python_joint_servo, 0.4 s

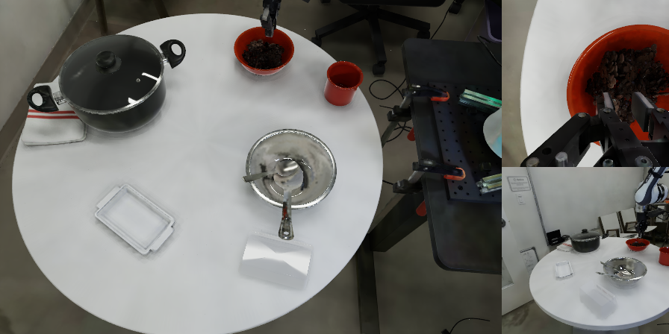R joints -36 41 5 -107 -7 148 -13, 537 -317 102, -2 1 -100, 23 97 1, 26. Camera 539 467 814, 3 -46 -89, -100 -7 1
arm.servo_j([-0.633, 0.714, 0.093, -1.875, -0.120, 2.584, -0.224])
arm.gripper.move(0.026)

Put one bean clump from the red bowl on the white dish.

arm.servo_j([-0.644, 0.775, 0.086, -1.910, -0.159, 2.693, -0.294])
